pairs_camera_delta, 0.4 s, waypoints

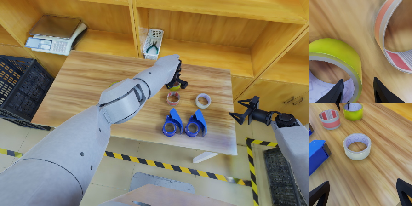R 433 27 814, -64 -29 71, 67 -66 34, 90. L 100 -112 982, -1 46 89, -60 71 -37, 40. Base. Head 11 63. Camera 864, 0 -46 -89

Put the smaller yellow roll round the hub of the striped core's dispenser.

R: position x=+0 y=+0 z=+0 rotation rx=-0.3 ry=+0.0 rz=+0.2 grip=+1 | L: grip=-10 | base forward=+0 left=+0 turn_left=+0.0 | head pan=+0.0 tilt=+0.1
